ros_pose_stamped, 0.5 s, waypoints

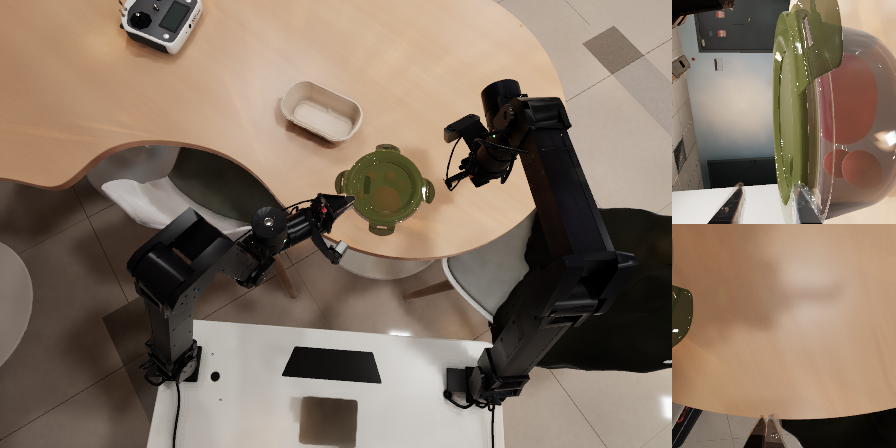R 386 -253 134, 2 1 -100, 49 -87 0, 0. L 335 -6 91, 56 -82 -12, -5 11 -99, 24. Camera 23 9 915, 30 1 -95, 7 -100 2
right_pose: {position: {x: 0.3860, y: -0.2526, z: 0.1340}, orientation: {x: -0.967, y: -0.255, z: -0.010, w: 0.002}}
right_gripper: {position: 0.0000}
left_pose: {position: {x: 0.3352, y: -0.0060, z: 0.0912}, orientation: {x: -0.211, y: 0.718, z: -0.631, w: 0.203}}
left_gripper: {position: 0.0242}

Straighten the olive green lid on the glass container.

right_pose: {position: {x: 0.3760, y: -0.1793, z: 0.1303}, orientation: {x: -0.967, y: -0.256, z: -0.010, w: 0.002}}
left_pose: {position: {x: 0.3125, y: 0.0265, z: 0.0966}, orientation: {x: -0.216, y: 0.720, z: -0.628, w: 0.201}}
left_gripper: {position: 0.0251}
